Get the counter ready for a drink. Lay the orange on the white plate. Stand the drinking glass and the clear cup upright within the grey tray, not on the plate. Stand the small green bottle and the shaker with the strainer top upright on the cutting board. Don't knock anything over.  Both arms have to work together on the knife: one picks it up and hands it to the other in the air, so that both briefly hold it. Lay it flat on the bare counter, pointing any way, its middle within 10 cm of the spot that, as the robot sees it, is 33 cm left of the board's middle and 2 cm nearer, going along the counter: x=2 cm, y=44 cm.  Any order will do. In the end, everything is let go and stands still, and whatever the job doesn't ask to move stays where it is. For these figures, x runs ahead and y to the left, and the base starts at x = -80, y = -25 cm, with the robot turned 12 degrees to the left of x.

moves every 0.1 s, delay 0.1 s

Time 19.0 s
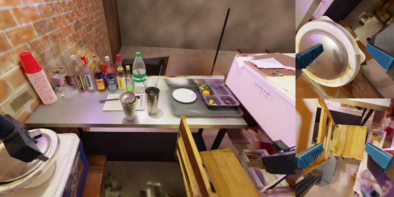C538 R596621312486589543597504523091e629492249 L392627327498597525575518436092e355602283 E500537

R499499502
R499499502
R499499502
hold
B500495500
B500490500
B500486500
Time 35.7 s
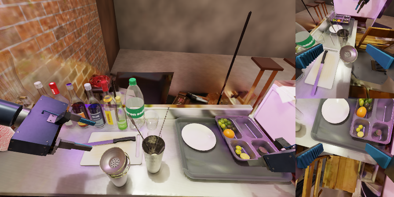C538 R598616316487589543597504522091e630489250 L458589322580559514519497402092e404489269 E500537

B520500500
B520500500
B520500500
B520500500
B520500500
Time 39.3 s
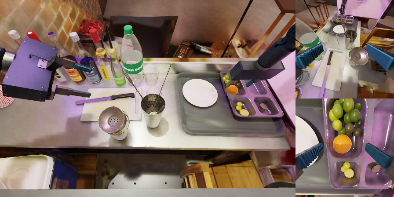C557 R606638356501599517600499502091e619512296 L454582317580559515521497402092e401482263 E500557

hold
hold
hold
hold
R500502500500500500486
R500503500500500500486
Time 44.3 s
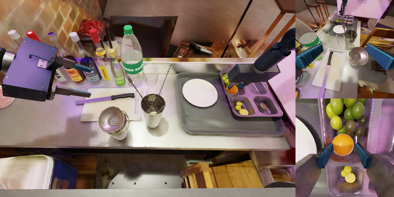C557 R605643357500598517600500501048e620515298 L454582317580559515521497402092e401482263 E500557

hold
R500500500
hold
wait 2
R501501499500500500490
R502500500500500500490
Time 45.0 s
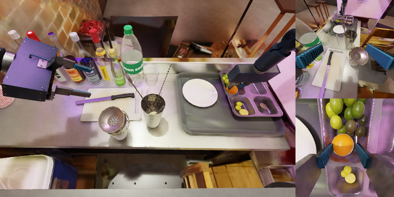C557 R605643357499598518600500501044e620515298 L454582317580559515521497402092e401482263 E500557

R502500501
R502501500500500500491
R503501500500500500491
R502501500500500500493
R500500500500500500494
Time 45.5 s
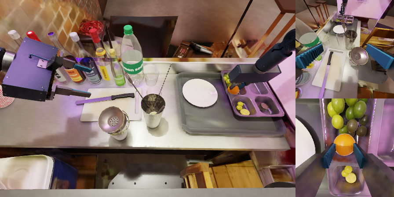C557 R606643357499598518600501501037e621515297 L454582317580559515521497402092e401482263 E500557

R500500500500500500510
R500501499500500500510
hold
hold
hold
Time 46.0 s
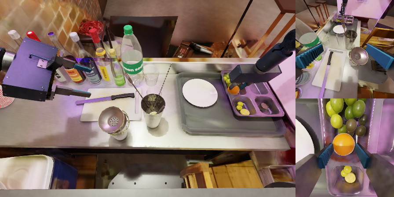C557 R607643357500598517600500501047e621515297 L454582317580559515521497402092e401482263 E500557

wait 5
R501502500
R501502500
R501502500
R501503500
R501503500
R500500500
R500500500
hold
hold
R500501500500500500495
R500501500500500500495
R500500500500500500490
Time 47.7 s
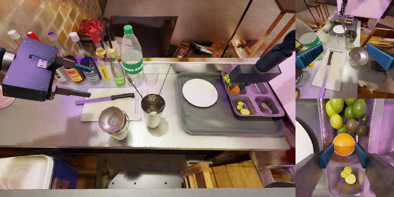C557 R607644357499598518600500501044e621515298 L454582317580559515521497402092e401482263 E500557

R500500500500500500490
R500501499500500500490
R500501500500500500495
R500500500500500500495
R500500500500500500495
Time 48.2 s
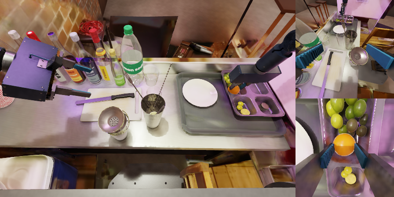C557 R607644357499598518600500501042e621515297 L454582317580559515521497402092e401482263 E500557

R500500500500500500505
R500492499
R499484498
R495474498
R491468498500500500505
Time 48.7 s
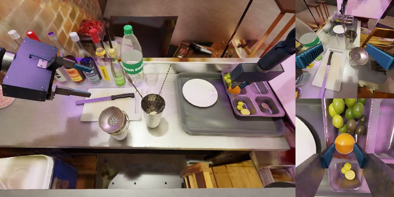C557 R607639356499598517600500502039e621513296 L454582317580559515521497402092e401482263 E500557

R491473499
R500500500500500500505
R500500500
R498494499500500500505
R500497501
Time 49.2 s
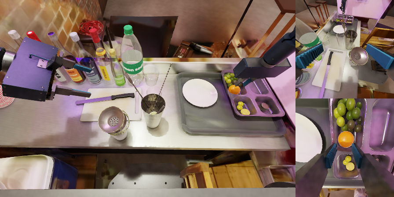C557 R606632354500599516600500501031e620508293 L454582317580559515521497402092e401482263 E500557

R499500500500500500505
hold
R500500500500500500505
hold
R500500500500500500505
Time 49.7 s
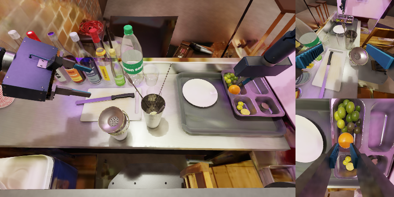C557 R606631355500599517600500501023e620507292 L454582317580559515521497402092e401482263 E500557

hold
R500501500500500500505
hold
R500500500500500500505
hold
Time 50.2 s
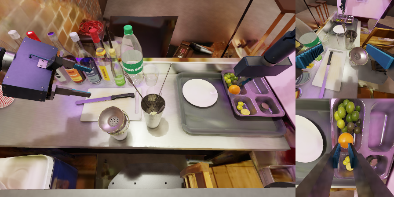C557 R606631355500599517600500501015e620507292 L454582317580559515521497402092e401482263 E500557

R500501500500500500505
hold
R500500500500500500505
hold
R500501500500500500505
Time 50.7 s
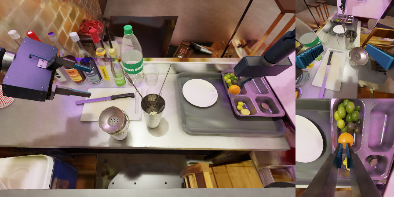C557 R606631355500599517600500501008e620507292 L454582317580559515521497402092e401482263 E500557

R500501500
R500500500500500500505
hold
R500500500500500500505
hold
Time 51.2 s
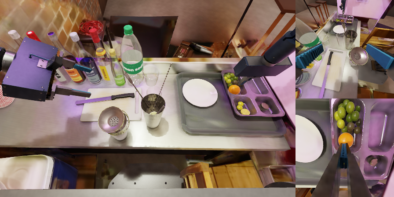C557 R606631355500599517600500501001e620507292 L454582317580559515521497402092e401482263 E500557

R500501500500500500505
hold
R501504501500500502514
R501507502500500503512
R502507501
R502507501500500502512
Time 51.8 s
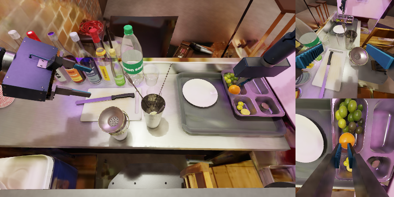C557 R606633355498599517600501502013e622509293 L454582317580559515521497402092e401482263 E500557

R501507501500500503513
R501506500
R502505500500501502500
R501504501
R501504501500500501513
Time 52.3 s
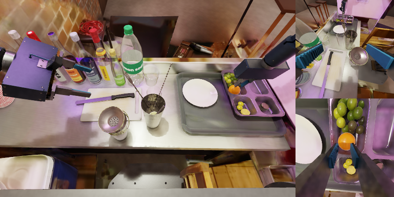C557 R606636355494598517600505501025e625511293 L454582317580559515521497402092e401482263 E500557

R501504500500500501513
R501504500500500501500
R501504501
R501504501500500502500
R500503500
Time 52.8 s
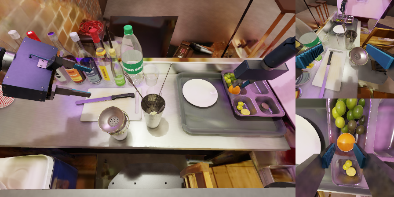C557 R607638355492598517600508502039e627513294 L454582317580559515521497402092e401482263 E500557

R501503500
R500502500
R500502500500500501510
R501503501500500501510
R501504501
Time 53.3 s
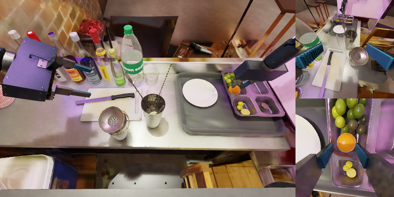C557 R607639356491598517600509501048e629514294 L454582317580559515521497402092e401482263 E500557

R501503500500500501500
R501503500
R501503500
R500503500500500501500
R500503501
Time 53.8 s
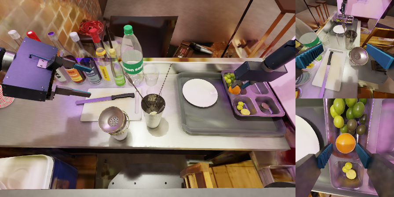C557 R607640356489598517599511501049e630515294 L454582317580559515521497402092e401482263 E500557

hold
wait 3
R500501500
R500502500
R500503499
R500503500
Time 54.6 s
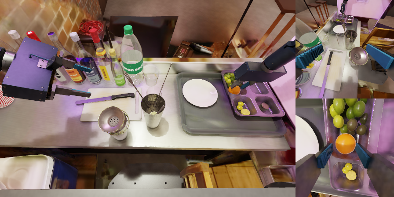C557 R607641356489598517599511501049e630516295 L454582317580559515521497402092e401482263 E500557

R500503500
R500504499
R500502500
R500502500
R500503501
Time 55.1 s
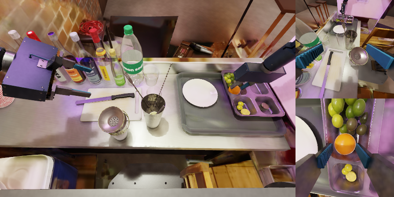C557 R607642356489598517599511501049e630517295 L454582317580559515521497402092e401482263 E500557

R500503500499500501500
R500503500
R500504500
R500504500
R500502500
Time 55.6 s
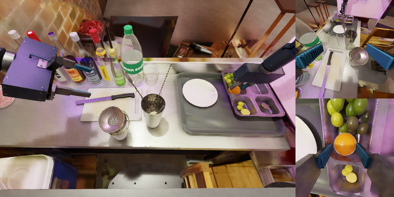C557 R607643356488598516599512501049e631518296 L454582317580559515521497402092e401482263 E500557

R500502500
R500503500
R500500500
R500500500
hold
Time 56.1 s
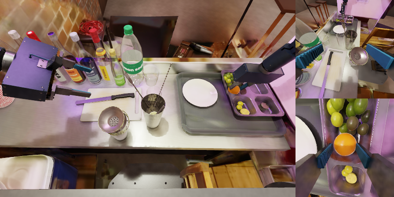C557 R607643356488598516599512501049e631519296 L454582317580559515521497402092e401482263 E500557

hold
R501500501
R501499502
hold
R501500502501500499500
R501500502
R501501500
R500502500
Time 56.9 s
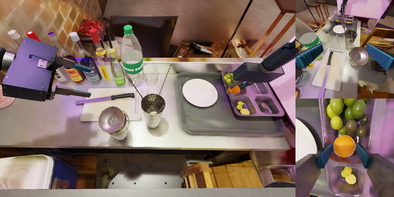C557 R607643357488598517599512501049e631519296 L454582317580559515521497402092e401482263 E500557

R500502501
R501503501
R500503500
R500503500
R500503501
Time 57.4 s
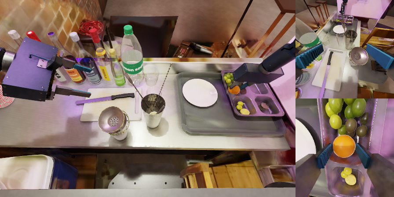C557 R607644357488598517599512501049e631519296 L454582317580559515521497402092e401482263 E500557

R500503500
R500502500
R500502500
R500500500
R500500500
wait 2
R500500500500500500495
R500500500500500500495
R500501500500500500490
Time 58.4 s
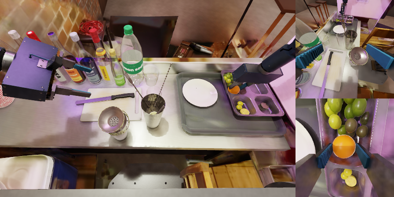C557 R607645358488598517599512501048e631520296 L454582317580559515521497402092e401482263 E500557

R500501500500500500495
R500501500500500500490
R500500500500500500495
R500500500500500500495
R500501500500500500495
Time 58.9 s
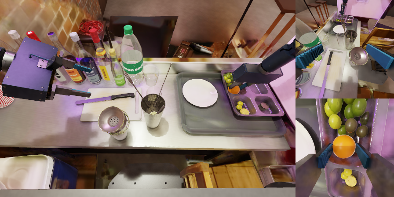C557 R607645358488598517599512501048e631519296 L454582317580559515521497402092e401482263 E500557

R500501500500500500505
R500492499
R499483497
R495475497
R491469498
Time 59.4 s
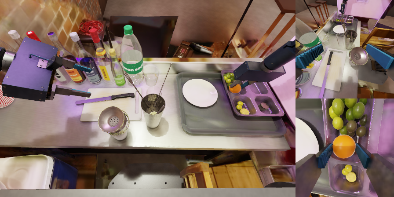C557 R607640357488598517599512501048e631516295 L454582317580559515521497402092e401482263 E500557

R492474499
R493480500
R497490500
R500498500
hold
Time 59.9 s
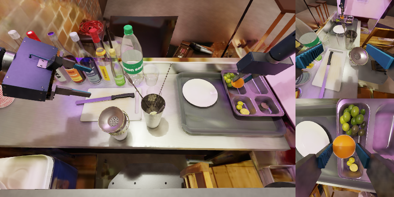C557 R604629357488598518599512501048e628510291 L454582317580559515521497402092e401482263 E500557

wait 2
R495501501e495500502
R481503503500500498500e481499508
R464505505499500496500e464500513
R450506504499499495500e451501515
R442509501500499494500e443502513
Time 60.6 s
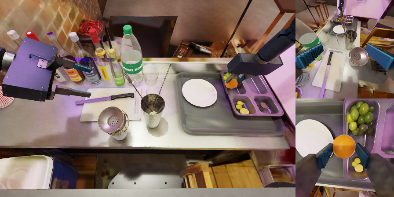C557 R594631357493598516600507500048e618509294 L454582317580559515521497402092e401482263 E500557

R440511497500499495500e441504509
R444512494500499496500e446506505
R454511493500499497500e456506502
R471507494e473504500
R489503497e490501499
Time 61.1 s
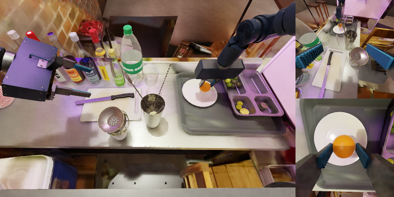C557 R565636355499599516600501501048e592511298 L454582317580559515521497402092e401482263 E500557

hold
hold
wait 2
R500506500501500499500
R501512501
R501512501
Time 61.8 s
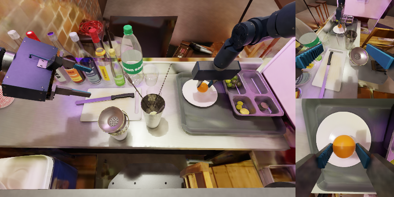C557 R564638355500598517600500501048e589512298 L454582317580559515521497402092e401482263 E500557

R500511500
R500506500500500500518
R500501500500500500518
R500501500500500500505
hold
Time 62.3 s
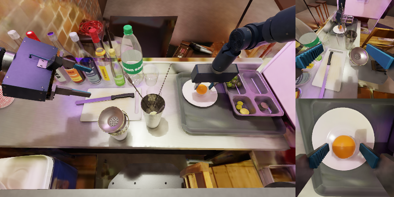C557 R564641355500598517600500501066e588514299 L454582317580559515521497402092e401482263 E500557

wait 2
R500489500
R500478500
R496467499502495500500
R493460498504491500500
R490460498505488501509
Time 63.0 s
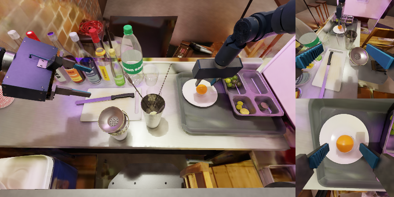C557 R563631354500598519600499506066e589508295 L454582317580559515521497402092e401482263 E500557

R488463497506485501509
R489466498506486501507
R490468498506487501505
R492476498504490501500
R495484499503493501500
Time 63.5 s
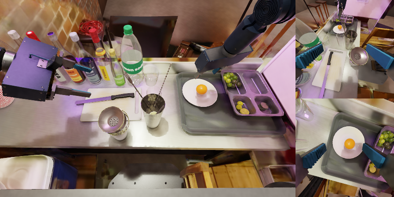C557 R558612353492596528595499531079e595496286 L454582317580559515521497402092e401482263 E500557

R498493499501497500500
hold
hold
hold
hold
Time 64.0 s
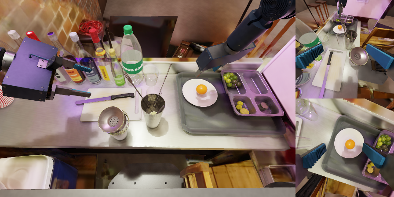C557 R557610352491595528594499535079e597494284 L454582317580559515521497402092e401482263 E500557

R501501503501500500500e501501500
R503502510503500499500e500502502
R506502518506500499500e499504504
R508503526509499498500e499506506
R509502534511499497500e498508508
R509502540513498497500e497510510
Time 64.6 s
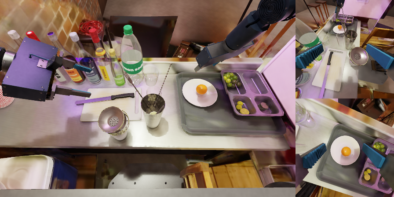C557 R559610362492592539593493536079e597496286 L454582317580559515521497402092e401482263 E500557

R507501544515496498500e497512511
R504499546516495498500e497513512
R500497547517494498500e496515512
R495496544517491499500e496516513
R488495540517488500500e496517513
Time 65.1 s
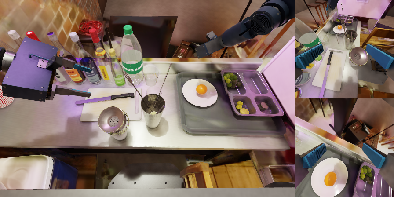C557 R561608387490576564590479539079e595503292 L454582317580559515521497402092e401482263 E500557

R481496534517486501500e496518513
R474498526515484501500e495520513
R467501516513481502500e495520512
R462505505511478503500e495521512
R459509494508477503500e495522511
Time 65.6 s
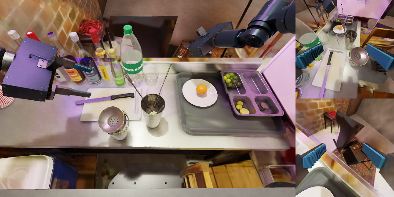C557 R548606402465554577576468557079e593513299 L454582317580559515521497402092e401482263 E500557

R458515482505476504500e496522511
R459519471502475504500e496522510
R462523461499474503500e496522509
R467525453496474503500e496522508
R474528447494476503500e496521507
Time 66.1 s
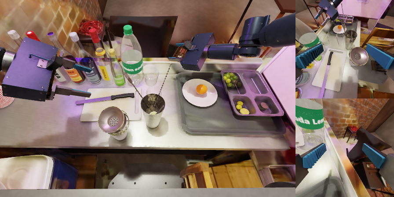C557 R526615388429546554545470584079e591525304 L454582317580559515521497402092e401482263 E500557

R480528443492477502500e496520506
R487526442491478501500e496519505
R494524443491479500500e497517504
R499522446490482500500e497516504
R503518451490485499500e498514503
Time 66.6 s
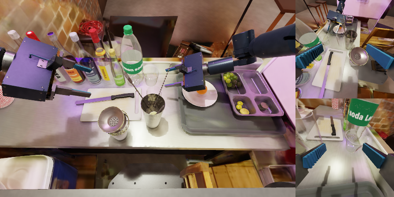C557 R518628357413548513506486599079e589534307 L454582317580559515521497402092e401482263 E500557

R505514459491487499500e498512502
R506511468493489499500e498511502
R505508476495493499500e499508501
R502505487497496500500e499504501
R501502496e500503500
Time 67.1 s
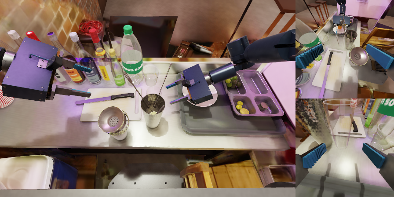C557 R521634340414550489487499599079e588539308 L454582317580559515521497402092e401482263 E500557

hold
hold
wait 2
R494503499
R489505498
R487506498
